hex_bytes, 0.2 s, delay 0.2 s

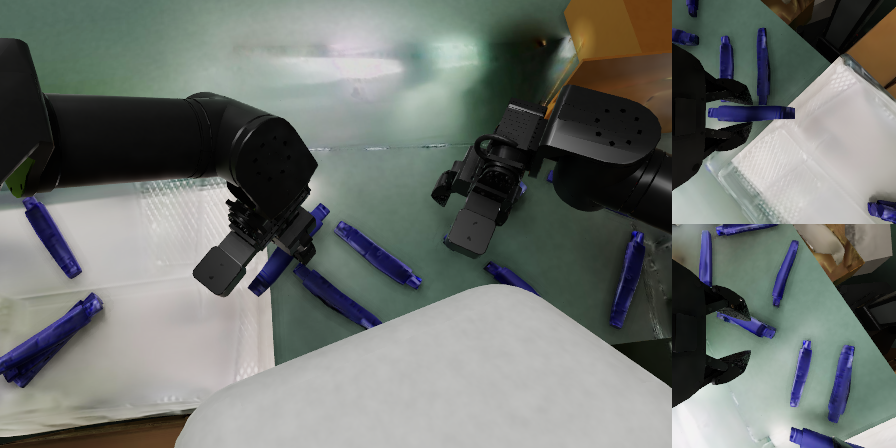R 204 795 272, -1 100 1, -90 -1 43, 58. L -74 809 216, 0 100 0, -78 0 62, 34. Camera 869, 0 95 30, 100 0 0

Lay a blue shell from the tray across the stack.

7967BE7EF8038049096007BA7737FA7FE7FE801FFF
